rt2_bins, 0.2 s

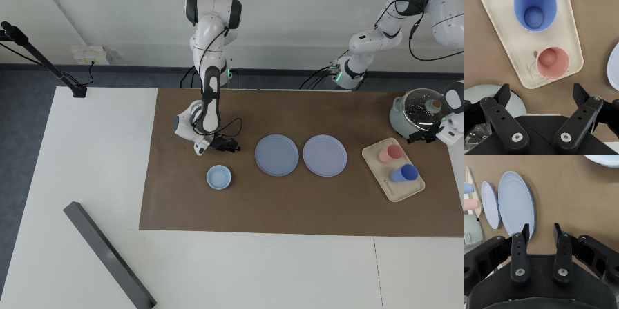R 545 -287 83, 9 74 -66, -3 -66 -75, 40. L 533 526 209, 1 -10 -100, 7 -99 10, 88. Camera 953 -294 1300, -30 -1 -95, -2 100 0

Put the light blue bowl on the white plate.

0 140 117 130 110 128 132 138 128 128 128 128 128 128 0
